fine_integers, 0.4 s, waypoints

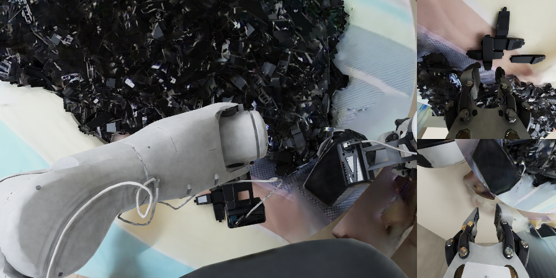R 277 -346 184, 0 0 -100, 99 -11 0, 35. L 358 -72 48, 0 -1 -100, 7 100 -1, 30. Camera 188 7 968, 25 -7 -97, -26 -97 0
27688,-34591,18418,-23339,-20992,51,3484,35830,-7225,4801,1161,31362,-93,2959

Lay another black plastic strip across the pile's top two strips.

27669,-34588,18405,-23339,-20983,32,3568,35860,-1870,4740,-6481,30806,-68,3630
